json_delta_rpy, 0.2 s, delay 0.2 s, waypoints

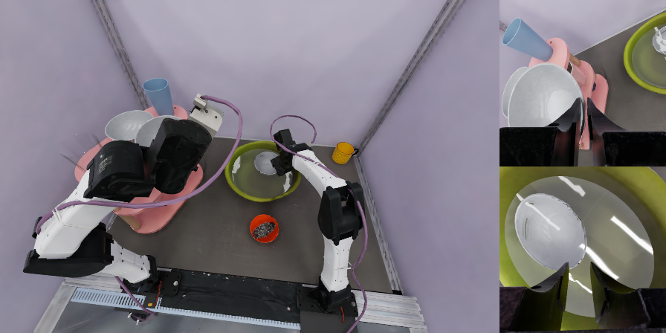R 470 -123 118, 51 -8 -86, -75 -54 -39, 28. L 260 143 461, 95 5 -29, -10 -86 -50, 6. Camera -87 -35 827, 62 4 -79, 9 -100 2

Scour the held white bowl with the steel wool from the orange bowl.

{"right": {"position": {"x": -1.8, "y": -0.1, "z": -1.6}}, "left": {"position": {"x": 16.1, "y": 41.7, "z": 30.0}, "rotation": {"roll": -0.2, "pitch": 1.2, "yaw": -0.6}, "grip": 0.00}}
